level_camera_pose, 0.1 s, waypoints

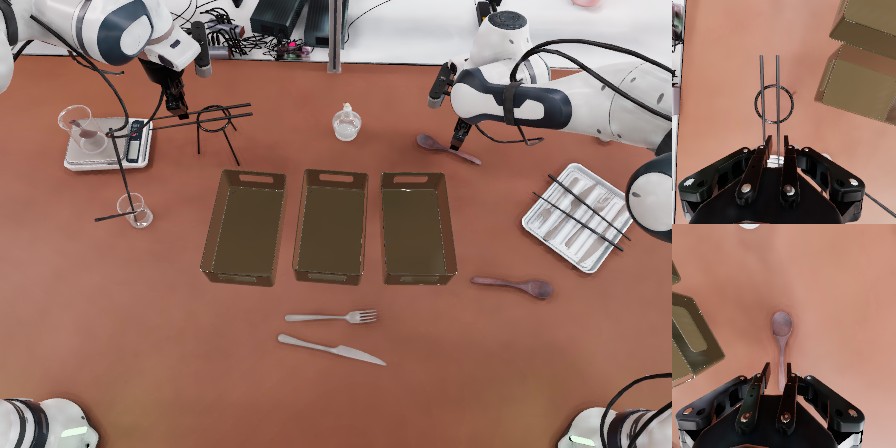R 323 902 687, 0 100 -1, 42 1 91, 30. L -326 784 672, 1 100 0, 22 0 -98, 23. Camera 961, 2 89 45, 100 -2 0
R581726422500600499542501591030 L418696418501600500522500402023

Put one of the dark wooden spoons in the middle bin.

R580725423500600500541500591030 L418696419500600500521500402023
